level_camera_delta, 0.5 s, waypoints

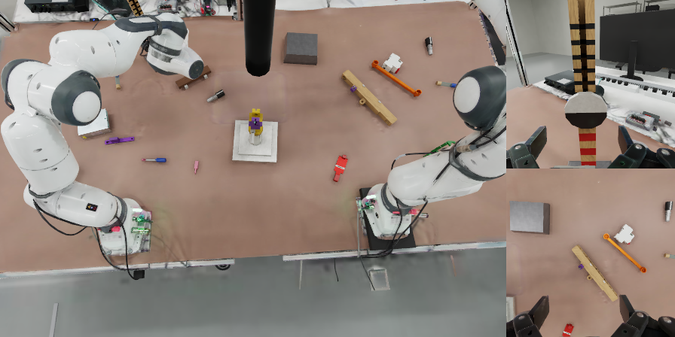R 499 705 779, 0 100 -1, 100 0 2, 83. L -412 917 858, -63 27 73, 76 1 65, 84. Camera 1164, 0 96 29, 100 0 0

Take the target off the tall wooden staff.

L499496502502500501500
